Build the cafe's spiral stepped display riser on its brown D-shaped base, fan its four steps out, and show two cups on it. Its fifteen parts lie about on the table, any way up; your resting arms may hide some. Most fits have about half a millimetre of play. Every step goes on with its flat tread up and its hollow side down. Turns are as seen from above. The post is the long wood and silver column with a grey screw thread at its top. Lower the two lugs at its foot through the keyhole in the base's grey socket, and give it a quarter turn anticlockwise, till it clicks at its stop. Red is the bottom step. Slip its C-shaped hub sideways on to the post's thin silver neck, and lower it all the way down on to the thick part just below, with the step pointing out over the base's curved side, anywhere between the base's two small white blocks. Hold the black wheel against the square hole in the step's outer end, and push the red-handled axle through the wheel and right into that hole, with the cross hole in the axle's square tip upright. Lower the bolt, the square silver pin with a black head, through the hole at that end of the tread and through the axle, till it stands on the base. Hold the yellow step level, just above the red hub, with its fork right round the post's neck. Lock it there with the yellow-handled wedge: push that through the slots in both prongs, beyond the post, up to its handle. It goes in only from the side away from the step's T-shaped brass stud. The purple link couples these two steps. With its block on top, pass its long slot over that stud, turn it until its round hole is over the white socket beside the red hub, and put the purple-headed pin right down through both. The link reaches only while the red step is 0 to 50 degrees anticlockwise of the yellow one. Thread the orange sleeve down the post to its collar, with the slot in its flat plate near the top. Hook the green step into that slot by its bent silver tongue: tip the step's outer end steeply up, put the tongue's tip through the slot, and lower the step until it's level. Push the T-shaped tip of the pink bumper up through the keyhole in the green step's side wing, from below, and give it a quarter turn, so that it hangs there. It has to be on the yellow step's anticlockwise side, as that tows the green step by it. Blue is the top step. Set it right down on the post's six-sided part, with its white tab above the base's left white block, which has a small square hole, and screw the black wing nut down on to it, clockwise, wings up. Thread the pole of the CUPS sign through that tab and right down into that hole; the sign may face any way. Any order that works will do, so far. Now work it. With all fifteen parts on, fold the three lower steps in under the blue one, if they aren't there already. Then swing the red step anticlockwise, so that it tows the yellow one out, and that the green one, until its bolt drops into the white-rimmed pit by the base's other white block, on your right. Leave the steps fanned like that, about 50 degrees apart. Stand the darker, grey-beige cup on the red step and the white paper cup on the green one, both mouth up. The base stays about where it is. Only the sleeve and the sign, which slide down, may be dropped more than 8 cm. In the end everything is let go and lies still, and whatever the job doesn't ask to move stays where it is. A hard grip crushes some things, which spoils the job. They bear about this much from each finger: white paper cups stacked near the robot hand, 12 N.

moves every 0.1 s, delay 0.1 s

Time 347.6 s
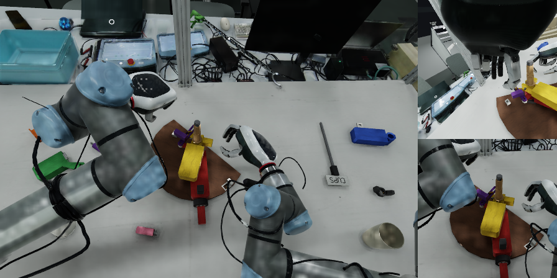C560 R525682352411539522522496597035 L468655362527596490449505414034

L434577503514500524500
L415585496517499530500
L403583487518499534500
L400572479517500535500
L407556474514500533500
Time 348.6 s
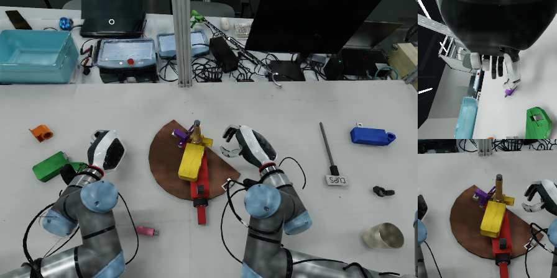C560 R525682352411539522522496597035 L409700354458587526447500415034

L501502499
L501502499
L501501499
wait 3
L500501500
L500502500
L499502500
L499503500
L499503500
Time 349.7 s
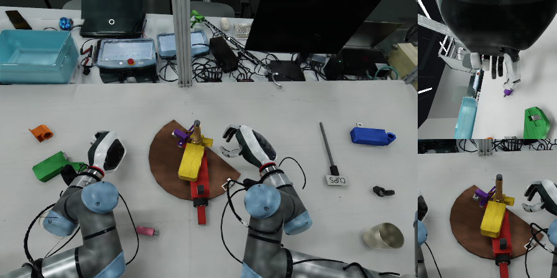C560 R525682352411539522522496597035 L409701354458587526447500415034

L498503500
L498502500
L498503501
L498503501
L498503501
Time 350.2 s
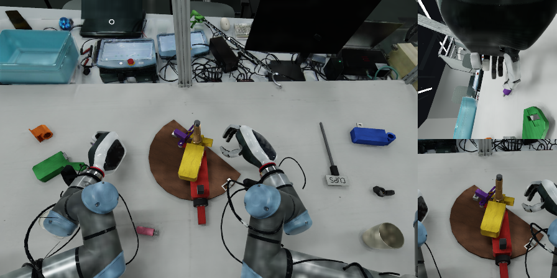C560 R525682352411539522522496597035 L409702354458587526447500415034

hold
L499502501
L498502501
L498503501
L498502501
